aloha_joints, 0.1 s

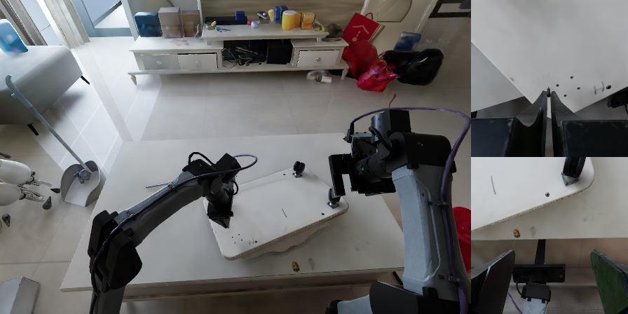R joints -11 86 109 -87 -4 -10, 273 -357 296, 44 -1 -90, -1 -100 1, 87. L joints -44 122 114 -70 7 -35, 284 -16 125, 6 -24 -97, -17 -96 22, 5. Camera -47 -39 800, 68 -2 -73, -5 -100 -1
[-0.761, 2.125, 1.983, -1.221, 0.128, -0.611, 0.05, -0.195, 1.501, 1.906, -1.526, -0.073, -0.175, 1.00]

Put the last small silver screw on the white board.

[-0.819, 2.281, 2.271, -1.410, 0.137, -1.090, 0.00, -0.195, 1.501, 1.906, -1.526, -0.073, -0.175, 1.00]
